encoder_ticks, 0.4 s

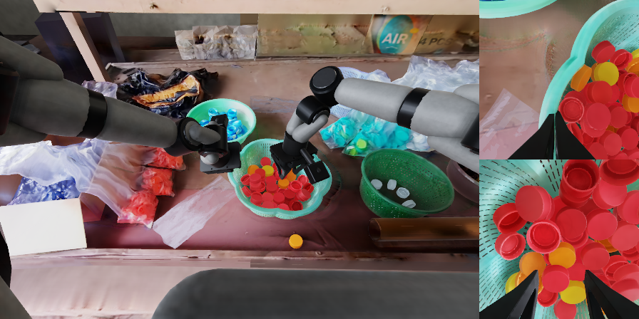R joints -57 23 -59 -75 -66 -74 -49, 485 -66 75, -2 1 -100, -45 89 2, 40. L joints -76 38 -101 -92 123 5 18, 501 87 86, 46 -31 -83, -11 -95 30, 1. Torso joints 612. Base. Camera 62 58 564, 69 1 -72, 2 -100 0
1401,2312,1381,1197,1298,1208,1490,40,1181,2478,899,1006,3453,2106,2248,1,612,0,0,2048

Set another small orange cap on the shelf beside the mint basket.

1407,2309,1394,1203,1283,1210,1501,40,1181,2478,899,1006,3453,2106,2248,0,612,0,0,2048
